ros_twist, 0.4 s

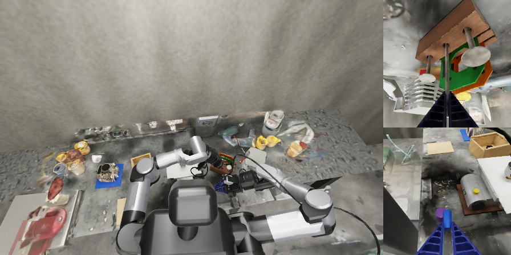R 242 -149 169, 0 87 -49, 100 1 0, 12. L 413 -219 161, 17 -51 -84, 94 34 -2, 5. Camera -106 -21 1155, 62 -2 -78, -5 -100 -1

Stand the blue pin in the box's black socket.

right_twist: {linear: {x: 0.000, y: 0.000, z: 0.000}, angular: {x: 0.00, y: 0.00, z: 0.00}}
right_gripper: {position: 0.000}
left_twist: {linear: {x: -0.003, y: -0.001, z: -0.019}, angular: {x: 0.00, y: 0.00, z: 0.00}}
left_gripper: {position: 0.000}
